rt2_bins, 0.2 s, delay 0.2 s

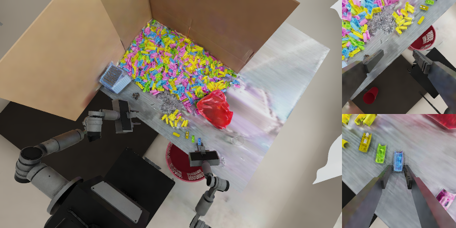R 490 -193 15, 44 35 -83, 61 -79 -1, 26. L 405 189 179, 29 -29 -91, -71 -71 0, 60. Camera 391 -46 1232, 13 9 -99, 57 -82 0

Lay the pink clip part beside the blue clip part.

0 131 130 143 127 129 129 160 128 128 128 128 128 128 88
